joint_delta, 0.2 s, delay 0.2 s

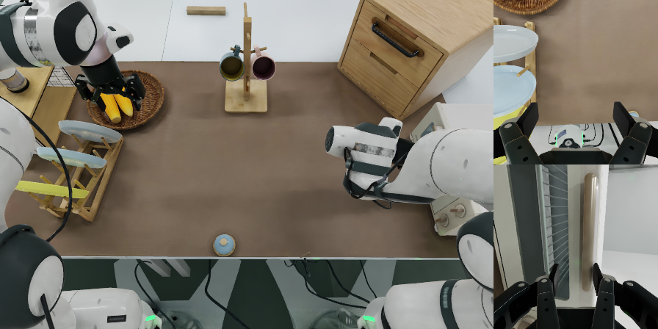R joints -8 -2 23 -143 -65 92 54, 409 -522 164, -3 -96 -26, 0 -26 97, 45. L joints 1 -11 -6 -108 -2 92 -1, 477 352 304, -8 -4 -100, -2 -100 4, 88. Camera -42 42 949, 48 -1 -88, -1 -100 1

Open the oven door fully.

R519541532529531467528499
